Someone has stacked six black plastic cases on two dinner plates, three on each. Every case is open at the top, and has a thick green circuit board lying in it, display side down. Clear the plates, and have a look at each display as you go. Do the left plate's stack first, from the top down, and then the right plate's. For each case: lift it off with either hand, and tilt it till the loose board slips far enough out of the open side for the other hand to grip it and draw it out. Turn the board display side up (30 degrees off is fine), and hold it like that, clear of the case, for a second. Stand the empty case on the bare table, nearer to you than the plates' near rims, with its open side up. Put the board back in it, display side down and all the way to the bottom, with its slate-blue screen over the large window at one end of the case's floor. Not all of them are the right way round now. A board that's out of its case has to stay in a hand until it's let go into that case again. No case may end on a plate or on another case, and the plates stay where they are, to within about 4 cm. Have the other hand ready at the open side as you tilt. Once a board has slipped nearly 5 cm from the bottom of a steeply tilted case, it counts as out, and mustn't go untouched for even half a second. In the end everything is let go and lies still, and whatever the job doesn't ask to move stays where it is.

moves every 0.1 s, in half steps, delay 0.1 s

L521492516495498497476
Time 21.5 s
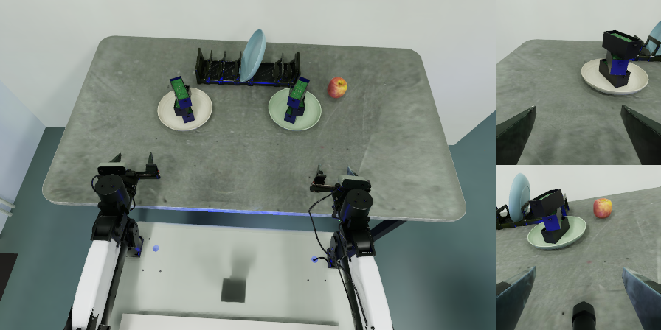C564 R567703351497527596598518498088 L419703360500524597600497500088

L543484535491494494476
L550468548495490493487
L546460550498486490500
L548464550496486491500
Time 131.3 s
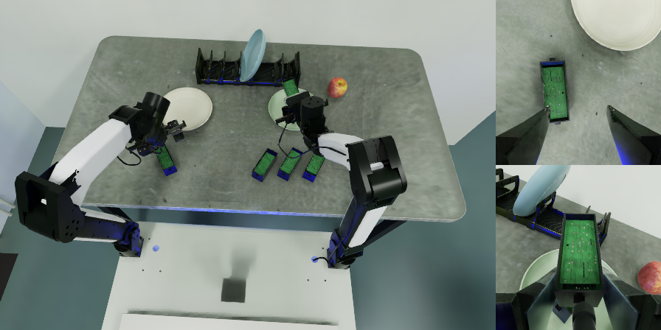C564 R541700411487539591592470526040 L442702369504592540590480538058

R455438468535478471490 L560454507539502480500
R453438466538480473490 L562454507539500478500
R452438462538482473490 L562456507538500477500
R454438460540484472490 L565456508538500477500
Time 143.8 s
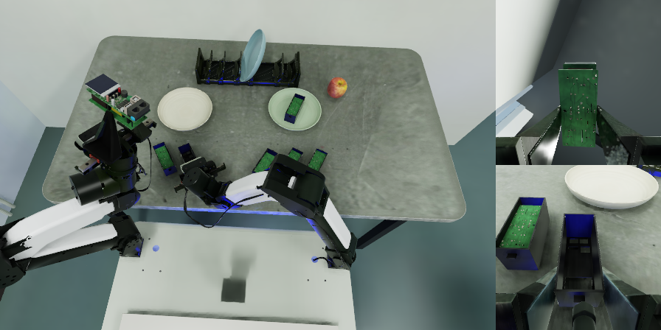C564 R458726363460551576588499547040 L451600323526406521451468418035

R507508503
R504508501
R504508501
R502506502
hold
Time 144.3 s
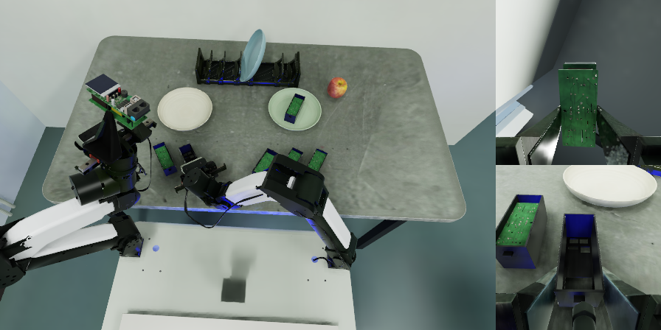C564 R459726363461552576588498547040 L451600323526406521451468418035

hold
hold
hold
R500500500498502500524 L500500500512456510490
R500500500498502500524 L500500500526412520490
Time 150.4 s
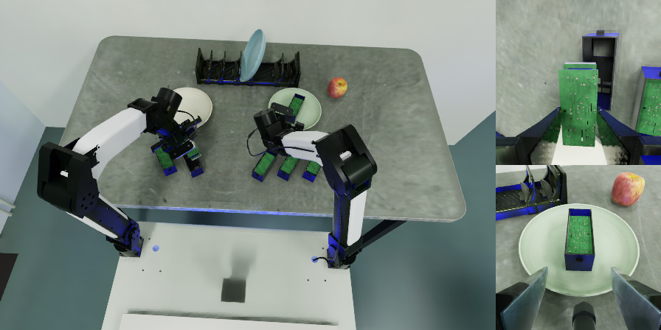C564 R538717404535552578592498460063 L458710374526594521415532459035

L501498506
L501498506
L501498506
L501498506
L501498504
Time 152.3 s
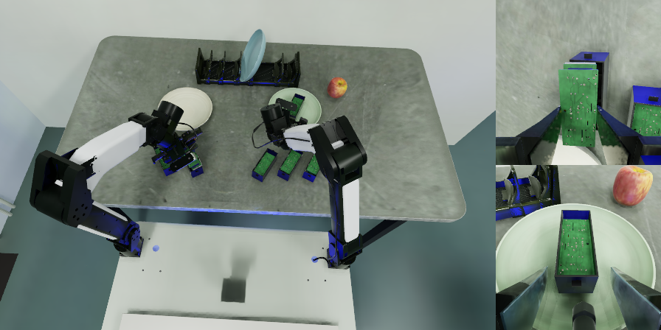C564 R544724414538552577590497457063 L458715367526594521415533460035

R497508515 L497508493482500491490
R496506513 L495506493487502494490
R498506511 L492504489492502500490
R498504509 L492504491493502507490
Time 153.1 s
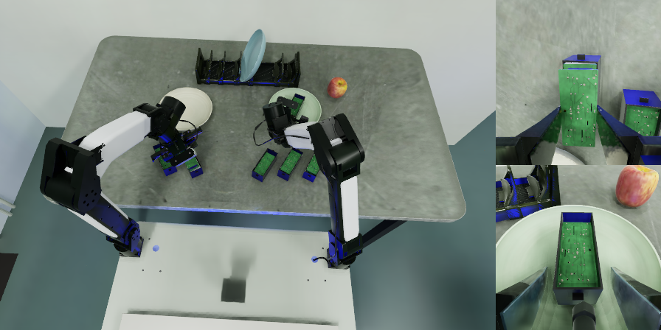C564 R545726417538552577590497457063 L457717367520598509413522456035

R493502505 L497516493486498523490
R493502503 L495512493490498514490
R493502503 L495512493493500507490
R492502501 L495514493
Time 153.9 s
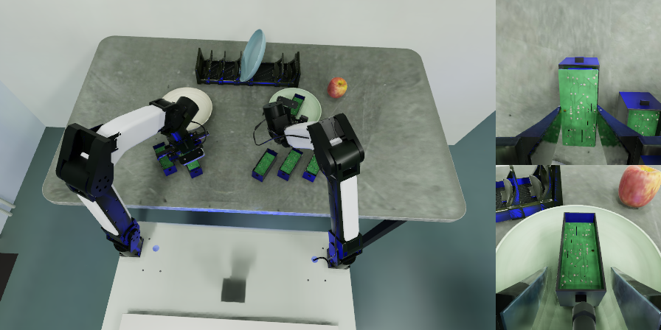C564 R545726417537552577591498458063 L457721367509600503411509455035

L495504493
L495504495
L495504493
L495504493
L497502494
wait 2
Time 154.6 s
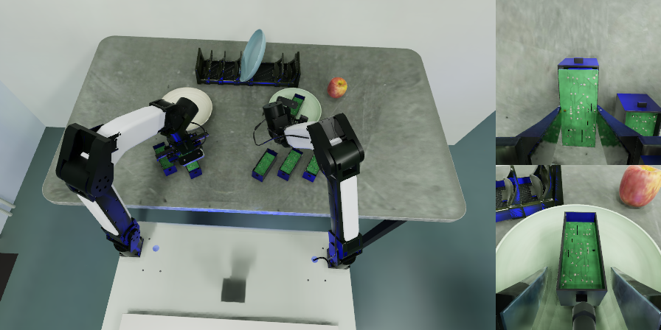C564 R545726417536552577591498459063 L457722367508600502411508455035

hold
hold
R500500500500500500460 L500500500500500500525
R500500500500500500460 L500500500500500500525
R500500500500500500460 L500500500500500500521
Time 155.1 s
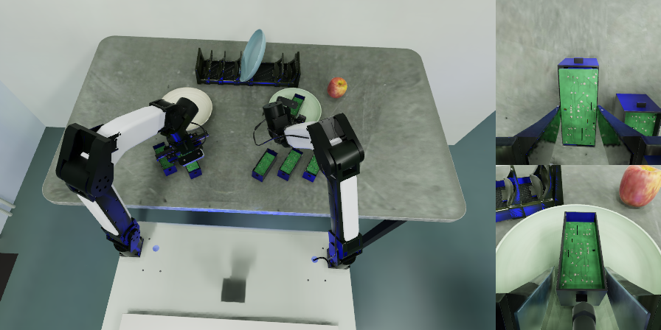C564 R545726417536552577591498459045 L457722366508600502411508455046

R500500500500500500461
R500500500500500500461
R500500500500500500461
hold
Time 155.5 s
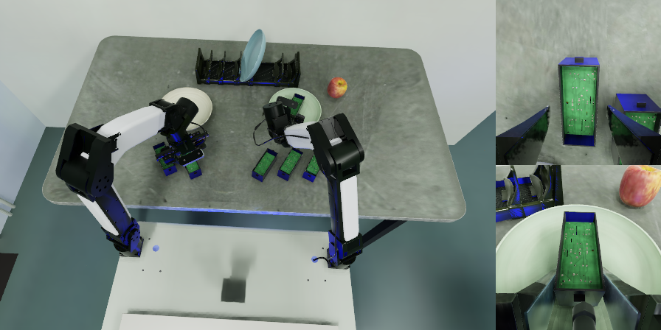C564 R545726417536552577591498459040 L457722366508600502411508455058

L500472500
L500442500
L500452502498452498500
L499482496491406498500
L499500496487376496500
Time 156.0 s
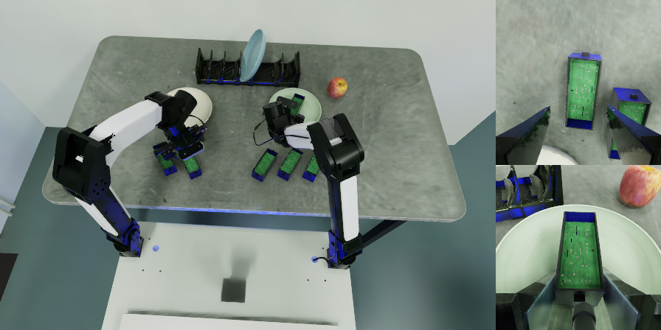C564 R545726417536552577591498459040 L457715367508600502420508441058

L502500500489368496500
L502500502489368496500
L503498504489366496500
R500472500 L503498504489366496500
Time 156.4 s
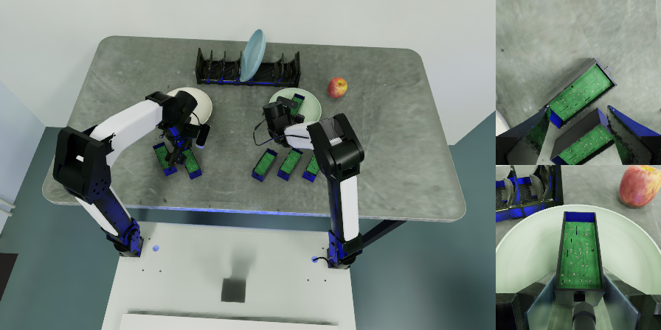C564 R545726417536552577591498459040 L456715366508600501485503401058

R500442500 L503498504491366496500
R498428498502486491490 L503498504491366496500
R494420503509474484490 L503498506491366496500
R487430496510464480490 L503498506491366496500
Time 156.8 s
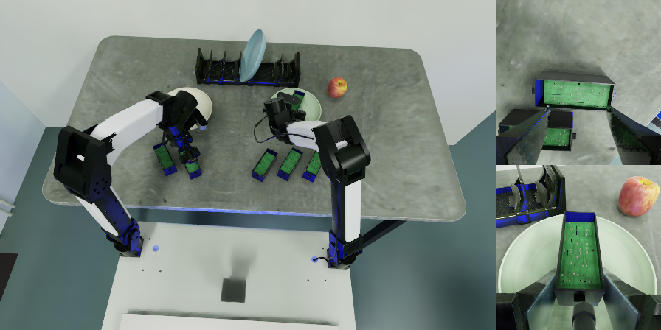C564 R544719416533552579593495464040 L455715366508600502562496422058

R484436491510464478490 L503498507491366496500
R477434488514464477490 L508480509510408488500
R473432485516464477490 L510460510530450484500
R466434480518464476490 L519446513541474482500
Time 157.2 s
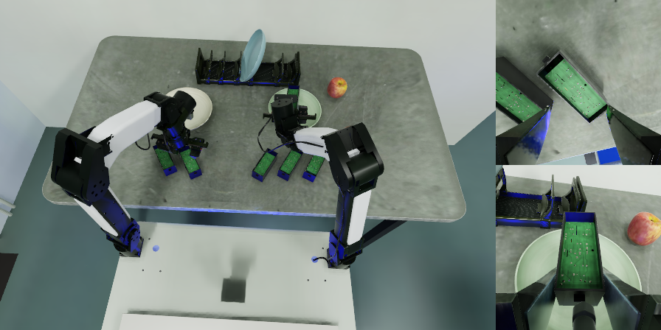C564 R542712414522547585597484484040 L455715365508600503596493475058

R463434476520466476490 L521448516541480482500
R460434473522468476490 L528452517541482480500
R458434471524468475490 L530452517541482478500
R456436470526470475490 L536450518540482476500
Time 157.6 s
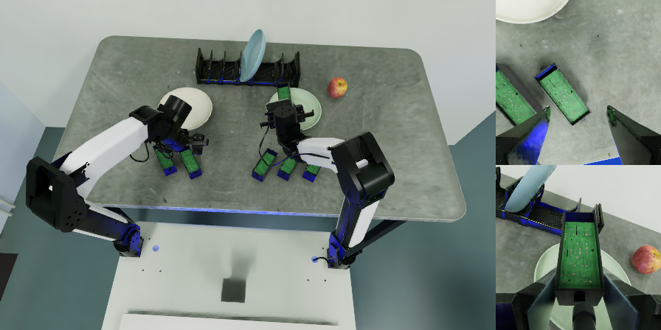C564 R535704408509539592595468504040 L458705365518594528598486484058

R455436468526472475490 L538448519540480472500
R455436464528472474490 L542448519537480469500
R457436463530472476490 L542448519535482467500
R457438463530474476490 L544448520534482465500
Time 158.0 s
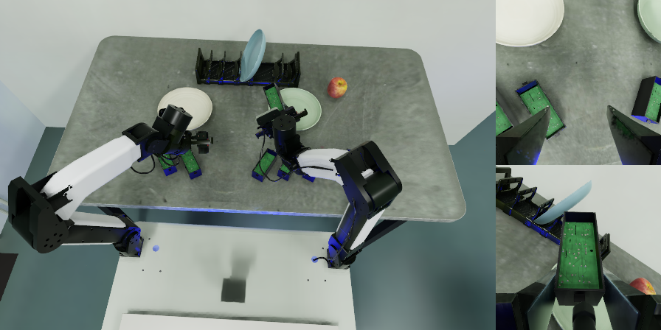C564 R525696400494526596584449519040 L466697366529580552595472489058

R457436463532476476490 L546448520534482463500
R457436463534478475490 L546446518531484462500
R458436463534480475490 L544444518531484460500
R460436463536482475490 L544444518529484458500
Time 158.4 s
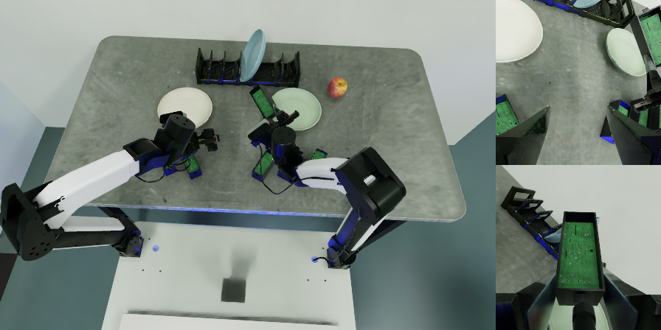C564 R517690392483513598569431522040 L474690367540563567589455490058

R463436464536482477490 L544444516526486456500
R467438467538482477490 L542444517526488454500
R467438467538484477490 L539444515524488453500
R472438471541486478490 L536444516523488451500
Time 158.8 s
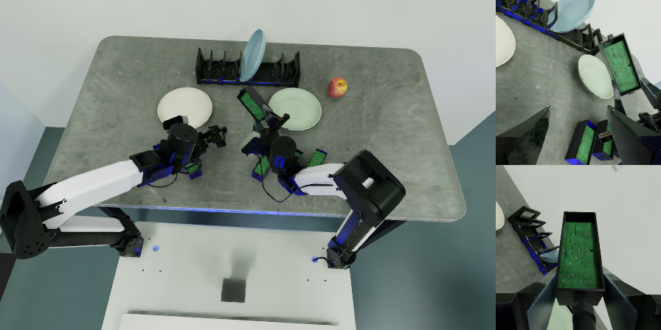C564 R510683386472499596553416515040 L483684368548543577577437487058

R474440472539488478490 L533444514521490451500
R479442475540490476490 L529444515519492452500
R482440479541490478490 L527444513519494450500
R489442484541492478490 L523446512517496448500
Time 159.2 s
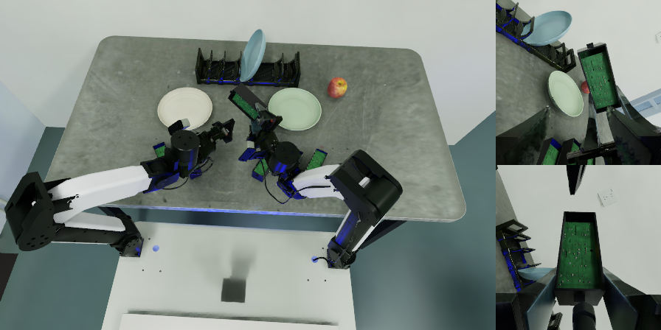C564 R505676382463485592537407500040 L489678371553521582558421483058

R493442487543492478490 L518446511515496448500
R499456492530496488490 L512450510512498457500
R500470492516498497490 L507460507510498466500
R501478494507498503490 L503466506509498470500
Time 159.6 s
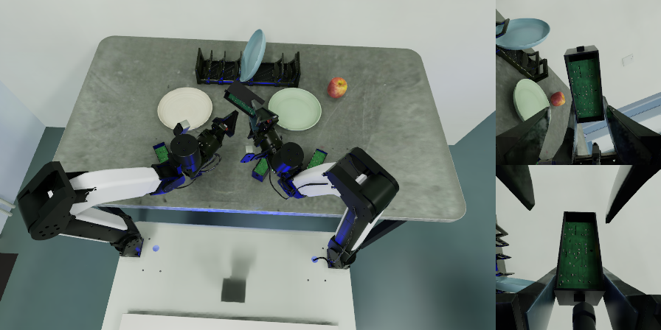C564 R504670380457474586525405484040 L493671372555501584537410477058

R501480496505498505490 L503470506507500472500
R501480496505498505490 L501474504507500480500
R503480495505500505490 L498482500504500487500
R503482495505500505490 L498488498503500493500
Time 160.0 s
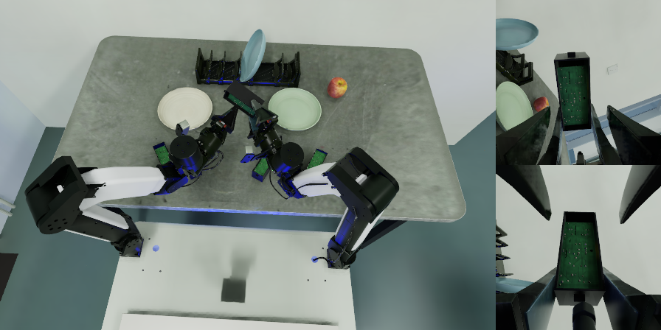C564 R503670380456473586525405483040 L494668373554492584526407475058

R502486498 L498492500
R502494500 L498492500
L498492500
L500494500
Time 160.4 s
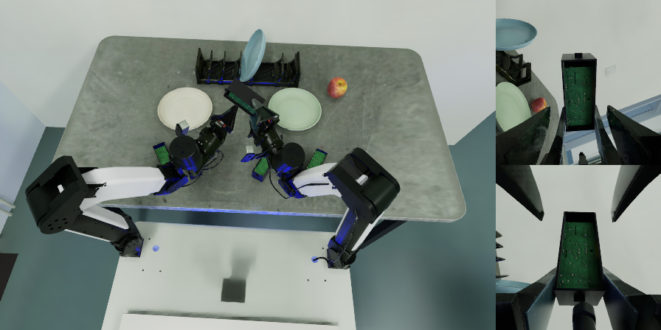C564 R504668380457471585526405481040 L494668373554491584525407474058

L500496500
hold
hold
L505498507
L510500512
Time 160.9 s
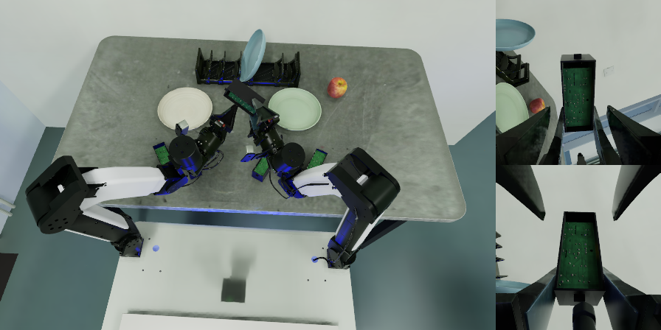C564 R504668380457471585526405481040 L494667374554490584524406474058

L513498514
L507496507
R500500500510508480490 L505496507
R500500500522516457490 L508498511
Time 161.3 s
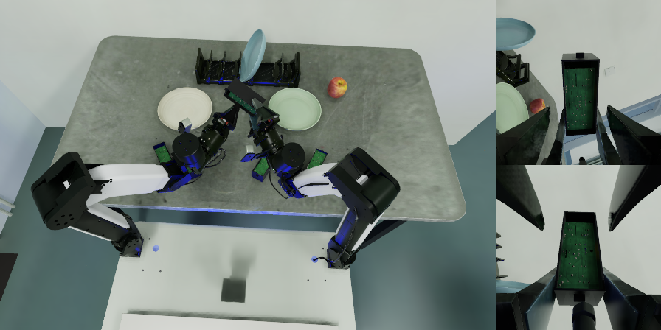C564 R504668380457471585525405480040 L495668375554491584524406474058

R500500500530520443490 L511498514
R498502500528520444490 L510496512
R498502500537528426490 L505496507
R498504502547536404490 L502496502
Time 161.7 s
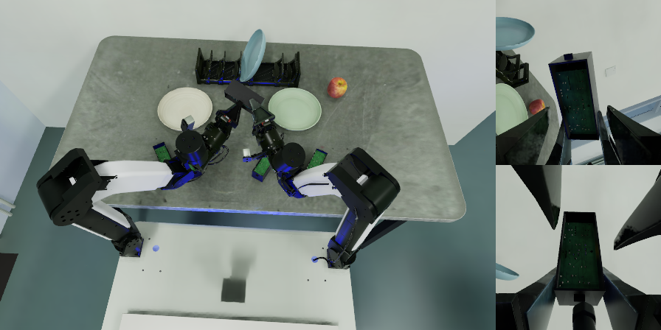C564 R504668380457470585492407463040 L497668377554491584524406474058

R498506502533526429490
R498508502516512464490
R498508500504502487490
R498508500 L500496500
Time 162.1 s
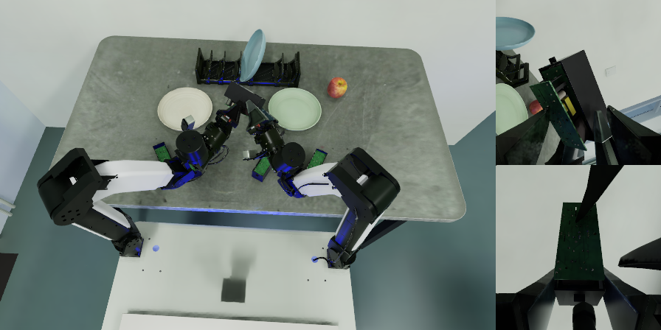C564 R504667380457469585457424451040 L497668378554491584524406474058

R498510500478484535490 L500496500
R496510501459470575490 L500496500
R496508499446460602490
R493506497441456609490
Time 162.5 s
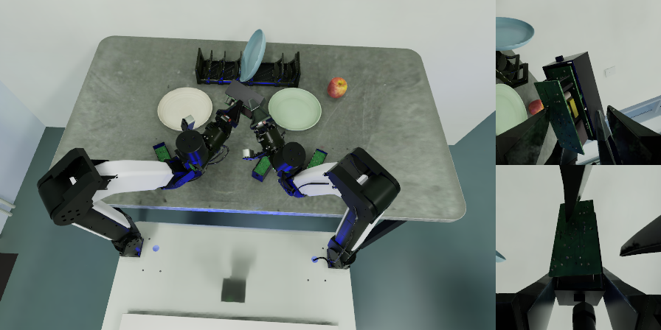C564 R505667380458470586484409461040 L497668378554490584524406474058

R491504496463468572490
R491504496482482532490
R498504498494496509490
R500504500
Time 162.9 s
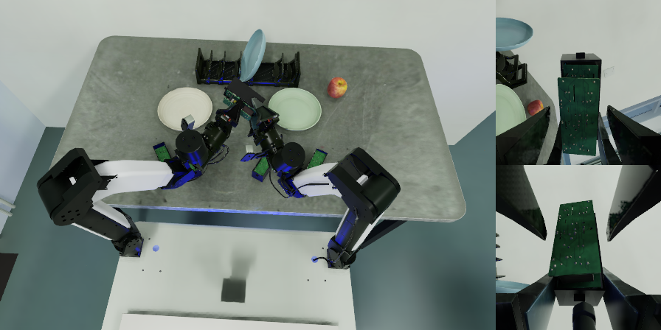C564 R504667380457470585526405480040 L497667378554490584523406474058

R502504502
R500504502
hold
hold
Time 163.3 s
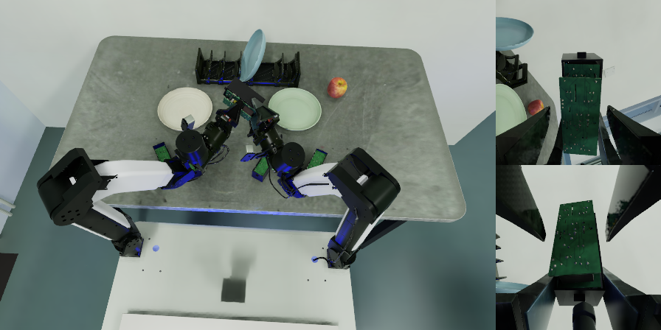C564 R504667380456470585527406481040 L497667378554490584524406474058

hold
L500500500500500500460
L500500500500500500460
L500500500500500500460
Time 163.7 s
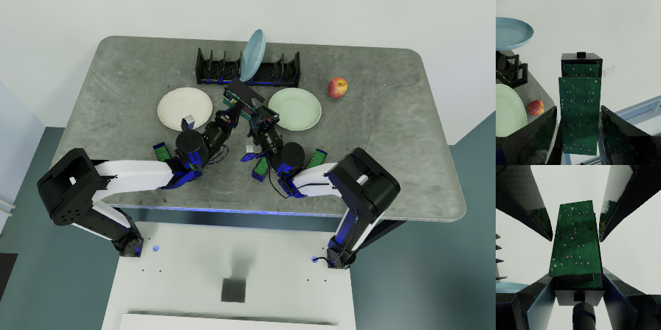C564 R504668380456471585527406481040 L497667378554490584524406474040

L500502502500500500465
L500502500500500500465
L500500500500500500465
L494500489
L486500478
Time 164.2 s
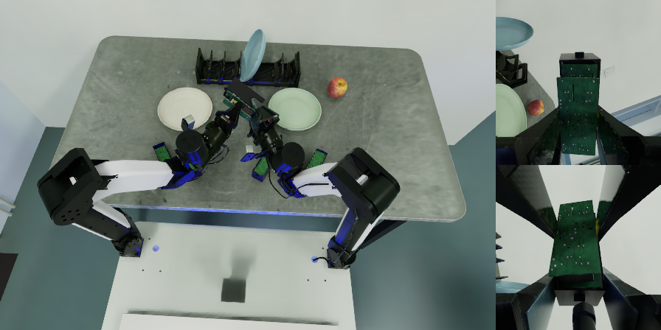C564 R503668380456471585527405482040 L497667378554490584524406474036

L476502460
R509500504 L472502448
L471472455506502491490
L475440464515502483490
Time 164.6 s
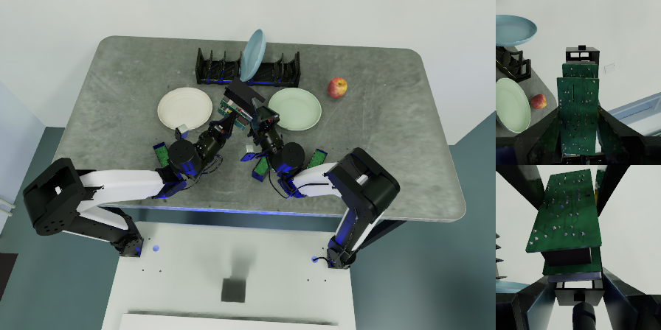C564 R504667380457470585527406481040 L493668370555491583523406474036

R484518491487494507490 L476420470520504476490
R472534481474490515490 L476416472522506476490
R465544476467488518490 L476416472522508476490
R469548477463488519490 L478418470522510476490
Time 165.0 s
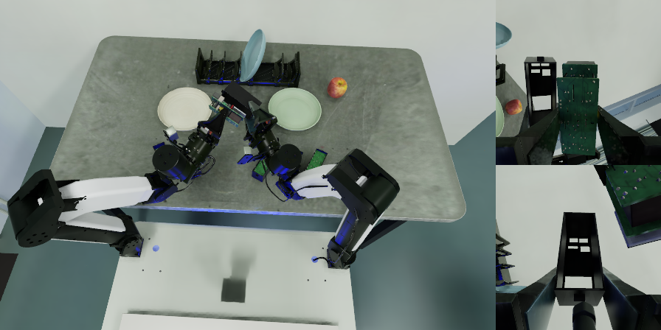C564 R500670378455475586534406490040 L489656364555475580510407464036

R470550479461490522490 L474420468522510476490
R470550479461492522490 L471422467522510476490
R472550479461492522490 L469422463522508478490
R472550481461494522490 L468424461522508478490
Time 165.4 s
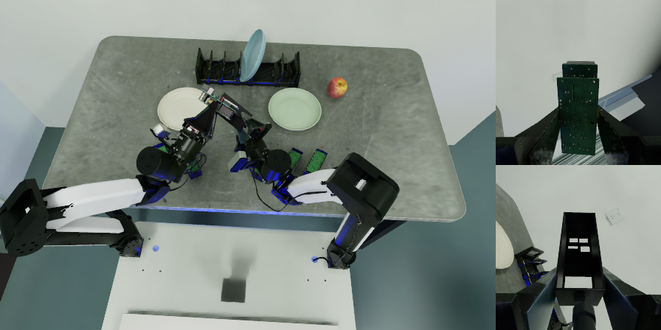C564 R495678374453489587546412514040 L484642359555458573495412453036

R472546481461496522490 L466428460524508477490
R472546481461496522490 L466430458525508479490
R474548482461498522490 L461432456525508479490
R474546482463500521490 L459434455525508479490
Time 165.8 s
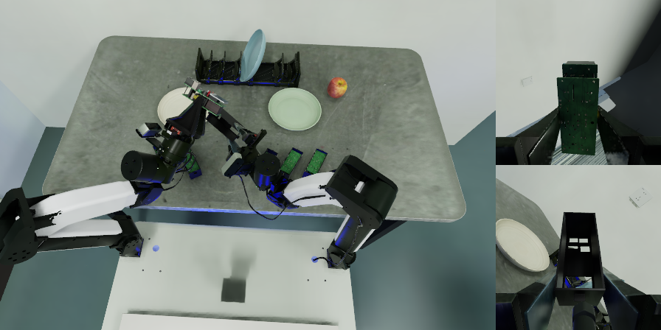C564 R490686370451503587556425535040 L478630352551442564481420442036

R474548482461502522490 L459436453527506479490
R476550482461502520490 L456440451527506481490
R479552484461506520490 L454444450527506483490
R479552484461506520490 L454446448527506483490
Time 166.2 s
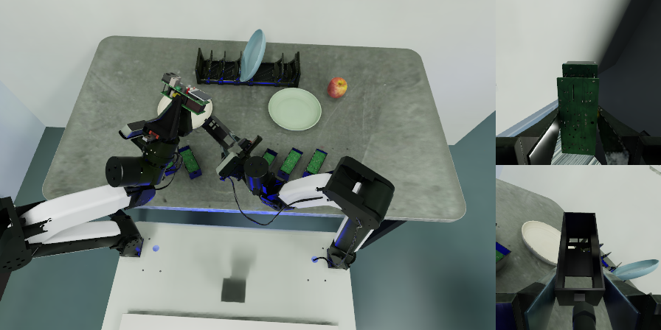C564 R486693368451515586565441548040 L472620346545429554471431433036

R481554485461508520490 L455450445525506483490
R483552485461510520490 L453452444525506483490
R483554487463512517490 L450456442525504483490
R485554486463514517490 L450458442528504485490
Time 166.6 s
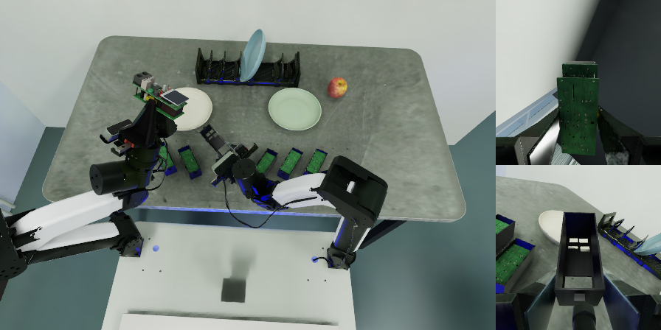C564 R482702365453530583575465556040 L462609335537416539461448424036

R488554488463516517490 L450462442528502485490
R490554488464518517490 L450466440528502485490
R495536493478512510490 L468478459519502490490
R497538493477512508490 L488490480509502496490
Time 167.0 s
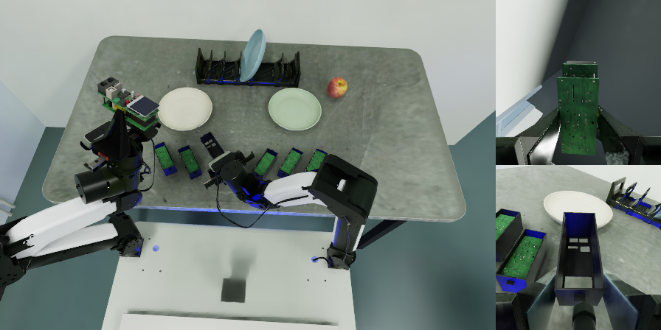C564 R480711363457543579583486554040 L453602325528407524455465418036

R495542493474516511490 L501498496
R497550493479514508490
R499548494488508502490
R500536498 L499498496
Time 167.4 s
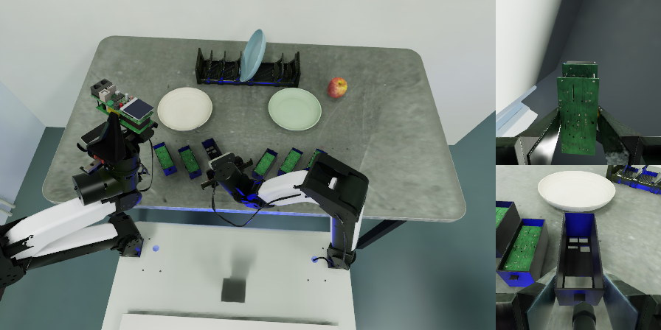C564 R479719362460551576588498547040 L452602324527406522454467417036

R500526498
R500516498
R502518498
R502520498
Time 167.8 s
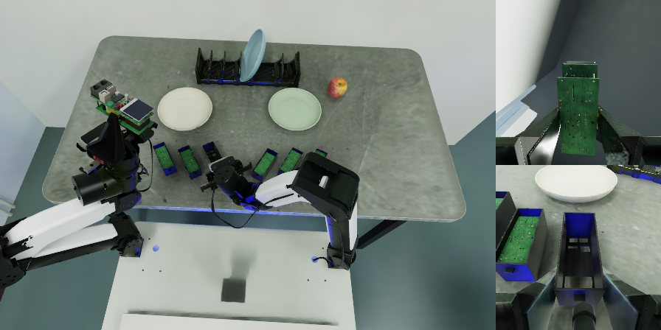C564 R478723362460551576589499546040 L452602324527406522454468417036

R504522497
R504520497
R504520497
R504514499
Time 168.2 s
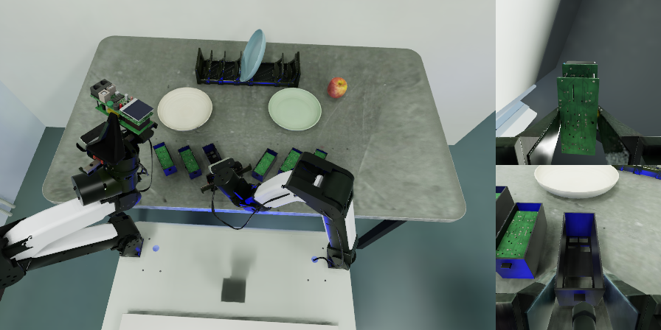C564 R478725362460551576589499546040 L452602324527406522454468417036

R504510497
R504506497
R504506497
R504506497
